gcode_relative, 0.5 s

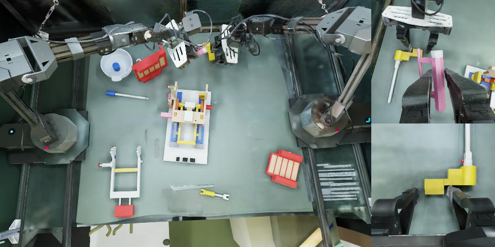R 293 -118 14, 6 37 -93, 100 1 7, 43. L 230 -34 149, 13 -68 -72, -98 -21 2, 16. Camera -204 20 861, 26 -1 -97, -6 -100 -1

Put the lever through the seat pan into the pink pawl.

T1 G91 G1 X-0.6 Y0.0 Z-0.4 A0.0 B0.0 C0.0 S0.0
T2 G91 G1 X0.0 Y0.0 Z0.0 A0.0 B0.0 C0.0 S0.0
